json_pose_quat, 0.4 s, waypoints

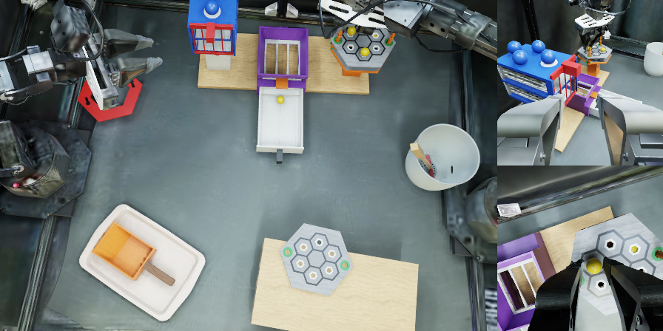R 324 -142 142, 34 -8 -94, -24 -97 -1, 17. L 151 214 270, 49 -83 -27, -86 -51 0, 29. Camera -225 24 916, 29 2 -96, 10 -99 1
{"right": {"position": [0.324, -0.142, 0.142], "rotation": [0.018, 0.977, -0.121, 0.175], "gripper": 0.017}, "left": {"position": [0.151, 0.214, 0.270], "rotation": [0.300, 0.692, -0.396, 0.524], "gripper": 0.029}}

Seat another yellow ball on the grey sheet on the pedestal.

{"right": {"position": [0.324, -0.141, 0.138], "rotation": [0.019, 0.978, -0.121, 0.171], "gripper": 0.011}, "left": {"gripper": 0.030}}
